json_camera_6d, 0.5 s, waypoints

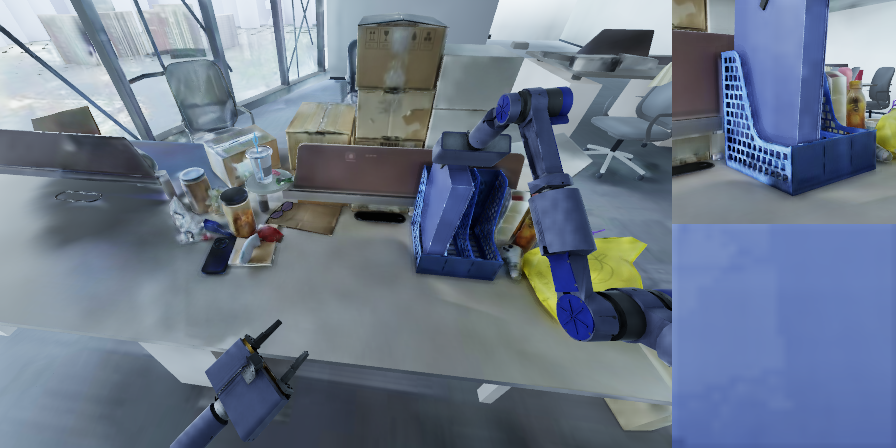R 328 -163 753, 10 14 99, 99 9 -11, 54. L -94 233 540, 70 -65 30, 69 48 -55, 82. Base. Camera 741, 0 -74 -67
{"right": {"position": [0.328, -0.163, 0.753], "rotation": [0.099, -0.987, 0.126, 0.990, 0.085, -0.110], "gripper": 0.054}, "left": {"position": [-0.094, 0.233, 0.540], "rotation": [-0.212, -0.584, -0.783, 0.686, 0.482, -0.545], "gripper": 0.082}, "base": [0.000, 0.000, 0.000]}

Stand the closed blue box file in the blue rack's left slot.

{"right": {"position": [0.330, -0.159, 0.775], "rotation": [0.102, -0.980, 0.173, 0.991, 0.084, -0.107], "gripper": 0.013}, "left": {"position": [-0.093, 0.233, 0.541], "rotation": [-0.200, -0.593, -0.780, 0.685, 0.484, -0.544], "gripper": 0.082}, "base": [0.000, 0.000, -0.001]}
